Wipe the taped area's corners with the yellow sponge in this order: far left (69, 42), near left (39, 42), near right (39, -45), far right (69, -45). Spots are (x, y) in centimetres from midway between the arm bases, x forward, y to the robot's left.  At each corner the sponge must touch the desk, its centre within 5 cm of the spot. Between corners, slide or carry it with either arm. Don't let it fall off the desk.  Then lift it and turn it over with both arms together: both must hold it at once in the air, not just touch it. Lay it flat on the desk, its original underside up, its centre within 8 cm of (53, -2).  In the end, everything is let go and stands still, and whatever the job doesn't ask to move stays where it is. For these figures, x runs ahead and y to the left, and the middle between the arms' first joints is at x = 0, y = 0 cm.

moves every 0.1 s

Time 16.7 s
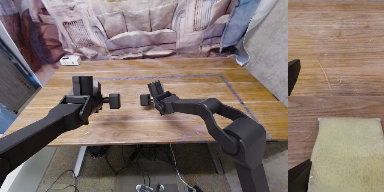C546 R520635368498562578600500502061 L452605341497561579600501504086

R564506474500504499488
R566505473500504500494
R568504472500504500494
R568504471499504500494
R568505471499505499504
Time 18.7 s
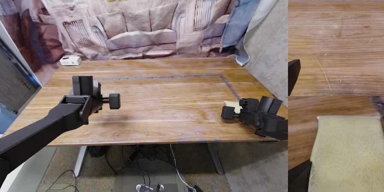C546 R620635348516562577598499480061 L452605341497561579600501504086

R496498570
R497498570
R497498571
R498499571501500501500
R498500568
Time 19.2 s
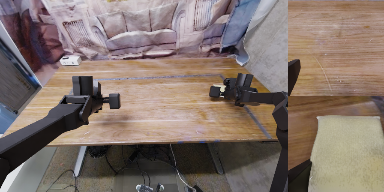C546 R618635384516562577598500480061 L452605341497561579600501504086

R498500565
R499500550 L505501503502497495500
R499502538 L510500506504495489500
R499503519 L516500509506492481500
R500504505 L520499511508490476500
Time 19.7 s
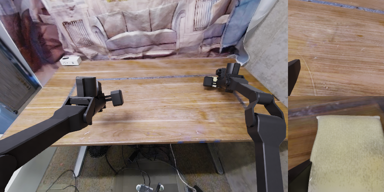C546 R617636403515562577598500480061 L455605343499557582599487511086

R494493493 L524499511509489471500
R487483488499500501500 L526500511509489468500
R472473484498499504500 L527498509508491467500
R460465483499498507500 L527497508507491466500
R447466483498498510500 L527497505506493465500
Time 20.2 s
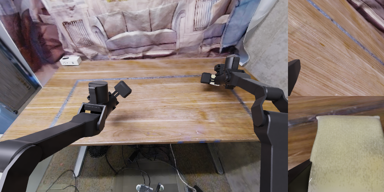C546 R605624397511565576598506481061 L469603349511540591570432522086

R442469483497498511500 L527497503506494465500
R438471481495497512500 L526497501505495464500
R438472478495497512500 L526495500504496464500
R439472474495498512500 L527496497503498464500
R441474471494498512500 L525495496502499464500
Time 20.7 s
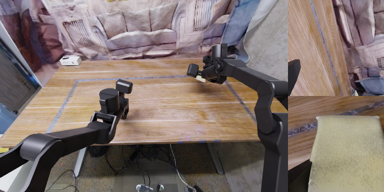C546 R575609386495571570596523483061 L482601349522522595515403518086

R443475466493498512500 L524494493502501464500
R445473463493498511500 L524494492501502464500
R448475458492498511500 L524494490500503463500
R450475456492499510500 L523493489499504464500
R452476453492499510500 L521494487498506464500
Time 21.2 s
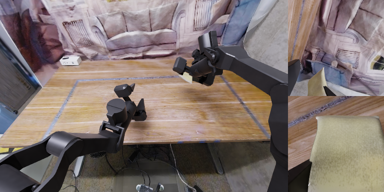C546 R548595366480577560591538482061 L493598345532503595455412518086

R455478450491499510500 L520493486498506465500
R454482454491499509500 L518493486497507468500
R452485459493500509500 L517495486497507471500
R446493472496501508500 L511496489498506478500
R443499484498502508500 L508496491499504483500
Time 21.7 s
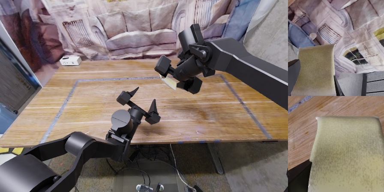C546 R523588347468580551584548477061 L501595339539488591421444526086

R452504493498502506500 L504498496499502491500
R462503497499502505500 L502500499
R481501500
R493501501
hold
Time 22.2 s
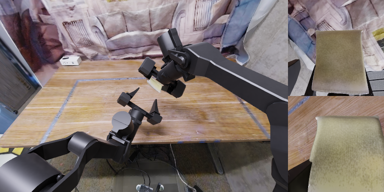C546 R510589345465579551581553474061 L502595338540486591419449528086

hold
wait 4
L504499509
L508498518501500501500
L514495526
L516495532
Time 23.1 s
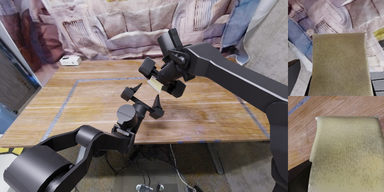C546 R511589346465579551581553474061 L506594346539486591419448527086

L513494528
L510496522
L507498515
L505498511
L503499505500500500494
